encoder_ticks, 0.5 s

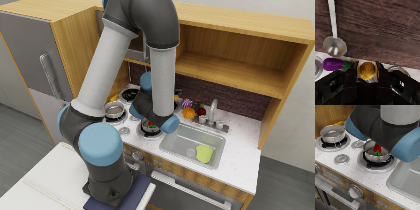R joints -201 -54 142 -225 -81 -27, 538 -19 66, 74 -11 -67, 7 -97 24, 31. Camera -283 -314 715, 69 33 -64, 43 -90 0
-236,1428,3666,-513,1127,1744,31

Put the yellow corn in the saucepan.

-27,1207,3828,-338,1004,1961,0
